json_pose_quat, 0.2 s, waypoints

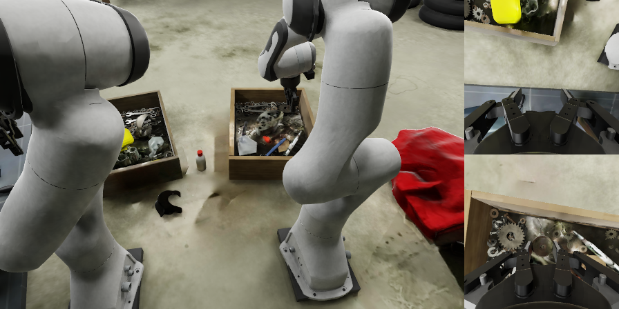R 544 -378 133, 1 -18 -98, -100 -1 -1, 37. L 292 503 273, 0 0 -100, -94 -34 -1, 70. Camera -356 -4 794, 70 -10 -71, -14 -99 0
{"right": {"position": [0.544, -0.378, 0.133], "rotation": [0.063, 0.708, -0.700, 0.068], "gripper": 0.037}, "left": {"position": [0.292, 0.503, 0.273], "rotation": [0.003, -0.819, 0.573, 0.000], "gripper": 0.070}}

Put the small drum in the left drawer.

{"right": {"position": [0.512, -0.296, 0.153], "rotation": [0.053, 0.763, -0.640, 0.064], "gripper": 0.000}, "left": {"position": [0.291, 0.504, 0.273], "rotation": [-0.002, -0.817, 0.577, 0.001]}}
